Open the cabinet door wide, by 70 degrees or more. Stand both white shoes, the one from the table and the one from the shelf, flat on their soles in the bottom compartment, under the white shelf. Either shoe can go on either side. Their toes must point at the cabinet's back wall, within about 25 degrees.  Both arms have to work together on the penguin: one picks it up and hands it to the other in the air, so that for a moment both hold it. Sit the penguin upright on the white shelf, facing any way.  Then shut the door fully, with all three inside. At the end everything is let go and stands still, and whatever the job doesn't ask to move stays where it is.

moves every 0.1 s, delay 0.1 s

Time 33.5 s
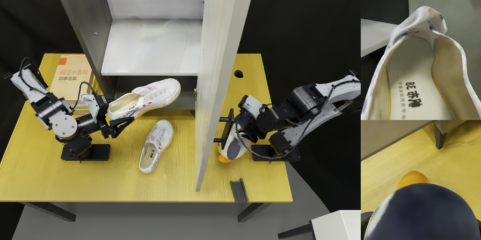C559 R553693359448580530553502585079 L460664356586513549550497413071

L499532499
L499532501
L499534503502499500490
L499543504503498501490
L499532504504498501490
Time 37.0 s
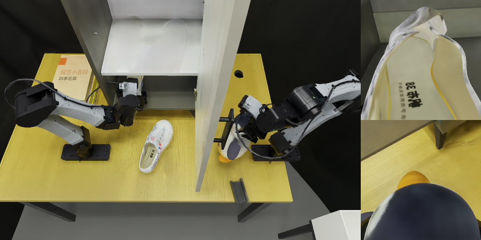C559 R553693359448580530553502585079 L454709417507516599600503493071

L500503502
L499502502
L498502501
L498502501
L498502501
L498502501
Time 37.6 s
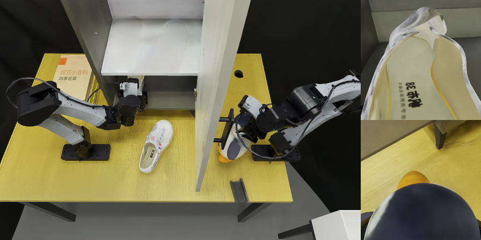C559 R553693359448580530553502585079 L454709417507515599600502493071

L498502501
L498502501
L498502500
hold
hold
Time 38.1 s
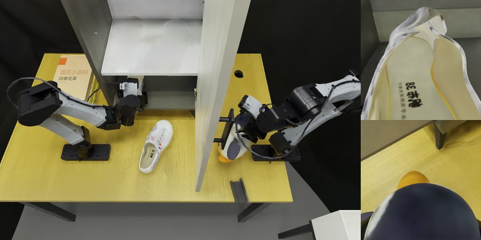C559 R553693359448580530553502585079 L454709418506515599600501493071

hold
L500501500500500500522
L500501500500500500522
L500501500500500501518
L499502500
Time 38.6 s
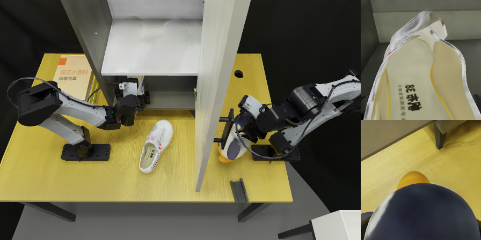C559 R553693359448580530553502585079 L454709418507514599600500493091

L500502500
hold
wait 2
L500499488
L500496477
L500488465500502497500
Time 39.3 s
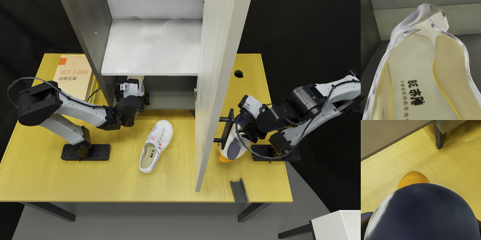C559 R553693359448580530553502585079 L453711416505516599600505494091

L501483460501504494500
L502481464502503490500
L506477465502506489500
L509474464502510490500
L514476471500511495500
